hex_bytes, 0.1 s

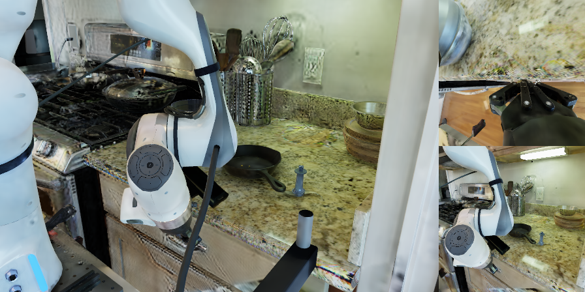R -85 505 712, 5 78 62, 70 41 -58, 0. Camera 415, 0 38 93, 100 0 0

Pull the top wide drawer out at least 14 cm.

7F280A814800800800FFF
